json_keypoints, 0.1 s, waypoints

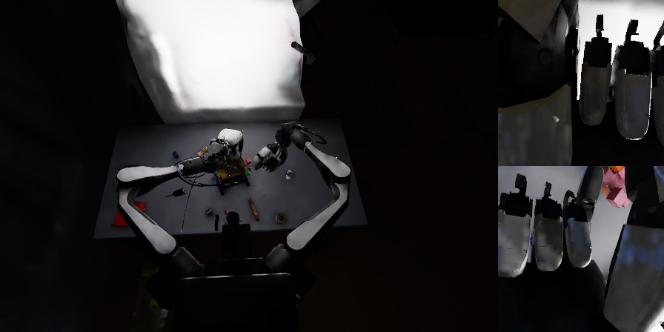R 414 -97 134, -6 96 -29, -13 28 95, 28, tips 39 101 70, 42 47 76, 24 76 9, 40 74 -4, 55 73 -17. L 483 -31 136, -10 -71 -70, 97 -23 10, 0, tips 34 -82 67, 32 -56 70, 19 -71 12, 33 -72 -1, 47 -71 -13. Camera -169 -33 1194, 48 -3 -88, -4 -100 1
{"right": {"points": [420.7, -211.8, 168.4, 416.8, -103.9, 110.8, 410.7, -90.4, 156.7], "thumb": [39.3, 101.4, 70.4], "index": [41.5, 47.2, 76.5], "middle": [23.8, 75.8, 8.7], "ring": [40.0, 74.4, -4.0], "little": [54.9, 72.5, -16.8]}, "left": {"points": [494.8, 53.8, 219.9, 492.4, -33.7, 137.2, 473.1, -29.0, 135.2], "thumb": [33.8, -82.3, 67.2], "index": [31.7, -55.7, 69.9], "middle": [18.8, -71.1, 11.6], "ring": [33.1, -72.0, -1.0], "little": [47.2, -71.1, -13.4]}}

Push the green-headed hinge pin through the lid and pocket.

{"right": {"points": [404.2, -214.9, 173.5, 407.1, -111.9, 106.5, 393.0, -93.8, 155.4], "thumb": [39.4, 99.9, 70.0], "index": [41.5, 47.6, 76.4], "middle": [23.8, 75.8, 8.8]}, "left": {"points": [494.0, 63.3, 247.3, 488.7, -22.9, 163.3, 469.3, -18.2, 162.2], "thumb": [33.7, -82.7, 67.5], "index": [31.7, -56.1, 69.7]}}
